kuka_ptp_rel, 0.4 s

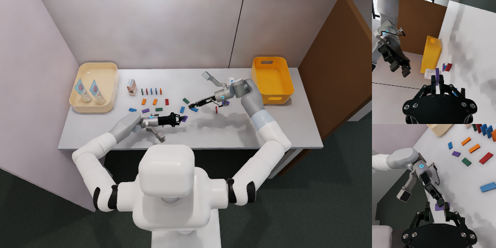R joints 72 43 -72 -69 71 53 61, 492 -95 190, -3 89 -46, 69 -31 -65, 27. L joints -58 38 87 -72 22 -47 13, 462 -41 109, 10 -99 -3, -24 0 -97, 6. Camera -193 -46 1184, 50 -1 -87, -3 -100 -1

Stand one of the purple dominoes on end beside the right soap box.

R: PTP_REL {A1 -7.90, A2 1.18, A3 1.23, A4 0.80, A5 13.57, A6 0.10, A7 -2.55}
R: GRIP(26.5)
L: PTP_REL {A1 -0.09, A2 0.61, A3 -3.70, A4 1.58, A5 22.68, A6 -0.71, A7 17.64}
L: GRIP(0.0)
